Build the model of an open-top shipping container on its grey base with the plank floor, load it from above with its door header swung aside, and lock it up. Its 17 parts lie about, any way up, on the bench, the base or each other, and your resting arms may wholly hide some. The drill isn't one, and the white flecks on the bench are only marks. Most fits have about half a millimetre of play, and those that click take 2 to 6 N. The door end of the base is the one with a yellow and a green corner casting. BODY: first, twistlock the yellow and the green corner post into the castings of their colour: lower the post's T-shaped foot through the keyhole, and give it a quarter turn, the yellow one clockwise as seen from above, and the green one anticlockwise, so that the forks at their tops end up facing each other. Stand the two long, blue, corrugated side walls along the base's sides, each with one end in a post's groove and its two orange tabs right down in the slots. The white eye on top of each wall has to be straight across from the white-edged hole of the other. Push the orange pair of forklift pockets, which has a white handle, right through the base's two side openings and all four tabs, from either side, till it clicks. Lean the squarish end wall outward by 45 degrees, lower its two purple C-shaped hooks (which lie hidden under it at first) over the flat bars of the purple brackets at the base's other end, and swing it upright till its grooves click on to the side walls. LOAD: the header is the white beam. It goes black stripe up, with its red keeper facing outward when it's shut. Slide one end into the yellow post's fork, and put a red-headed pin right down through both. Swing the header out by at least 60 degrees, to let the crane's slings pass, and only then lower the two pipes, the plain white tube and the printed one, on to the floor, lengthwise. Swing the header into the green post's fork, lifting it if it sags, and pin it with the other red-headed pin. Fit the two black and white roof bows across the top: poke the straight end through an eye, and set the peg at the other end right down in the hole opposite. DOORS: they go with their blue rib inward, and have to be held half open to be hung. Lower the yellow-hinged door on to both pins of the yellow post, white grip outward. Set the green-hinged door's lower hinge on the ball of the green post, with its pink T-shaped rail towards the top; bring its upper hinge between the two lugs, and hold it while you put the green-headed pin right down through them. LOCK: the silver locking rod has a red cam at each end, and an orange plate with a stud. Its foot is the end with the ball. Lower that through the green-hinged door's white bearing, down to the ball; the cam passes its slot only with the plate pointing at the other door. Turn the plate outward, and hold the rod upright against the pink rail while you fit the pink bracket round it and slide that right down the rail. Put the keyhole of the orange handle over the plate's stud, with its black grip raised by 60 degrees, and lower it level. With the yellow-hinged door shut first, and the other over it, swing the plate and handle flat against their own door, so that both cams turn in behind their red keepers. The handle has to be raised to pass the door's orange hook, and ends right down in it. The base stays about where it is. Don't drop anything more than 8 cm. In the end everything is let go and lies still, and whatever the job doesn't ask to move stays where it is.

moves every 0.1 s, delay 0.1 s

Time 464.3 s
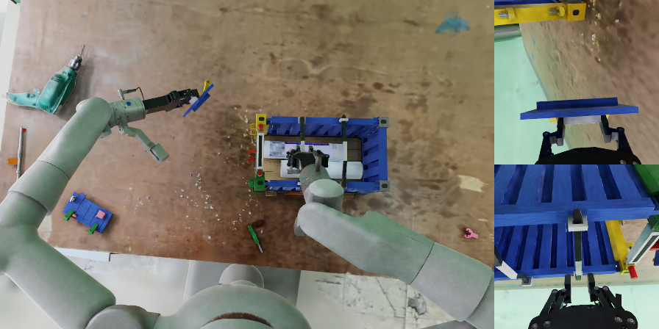C583 R535727285500586551400499501021e599645210 L469761325584542534459591489047e392695238

L521501476500507490490
L522500477499506490490
L526497476500506489490
L526498476500506490490
L526496477501506490490
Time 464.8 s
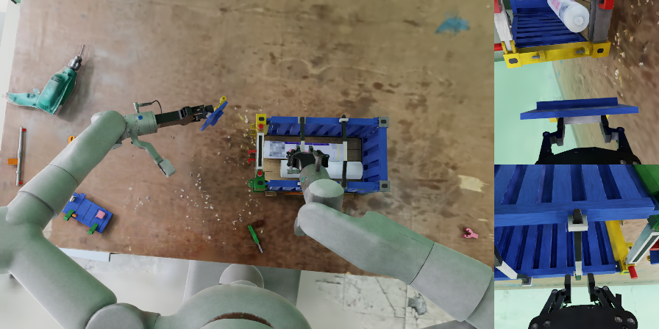C583 R535727285500586551400499501021e599645210 L481760313594525524476597493047e392699239

L527493477501506489490
L526493478501506490490
L517497486501504494490
L514496489501503495490
L514494490501502495490
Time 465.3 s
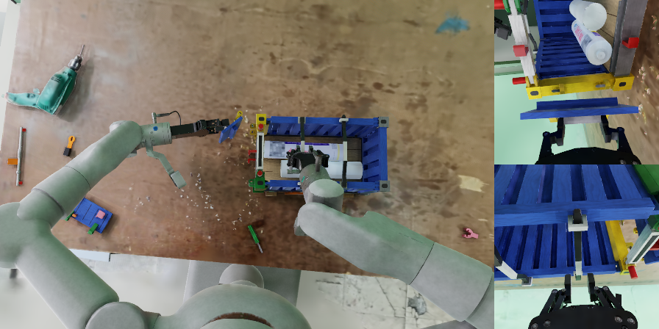C583 R535727285500586551400499501021e599645210 L491756305598511517489599497047e394702240

L514494489501502495490
L511495491500502495490
L509497493500502496490
L507498494501502497490
L506498495
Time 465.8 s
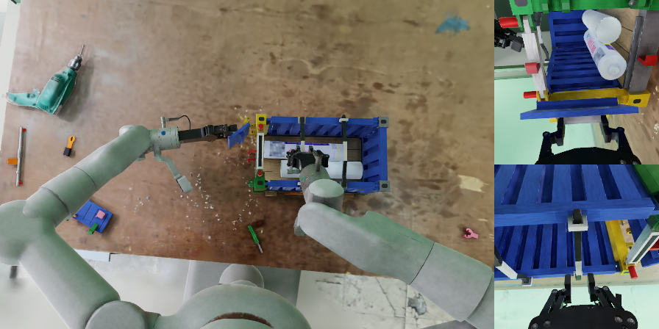C583 R535727285500586551400499501021e599645210 L497754302599504514496600499047e396704241

L506498496500501498490
L506497496
L506497496500501497490
L504498497
L501501498
